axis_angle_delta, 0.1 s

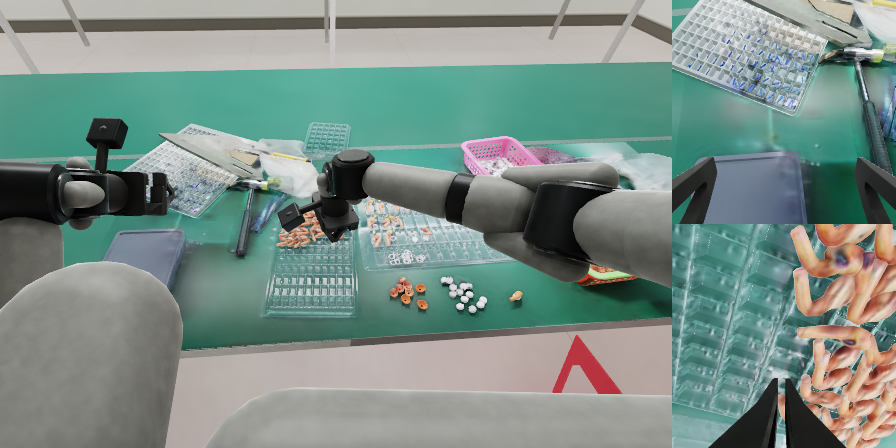R 531 63 17, 0 1 -100, 93 36 0, 4. L 500 397 162, 75 1 -66, 0 -100 -1, 89. Base. Camera 67 57 556, 68 0 -73, 2 -100 1

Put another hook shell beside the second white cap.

right position: 0.0 -0.6 0.2; rotation: -0.24 0.21 -0.95 0.6; gripper: 0.2
left rotation: -0.51 0.47 -0.72 0.1; gripper: 8.9
base: 0.0 0.0 0.0
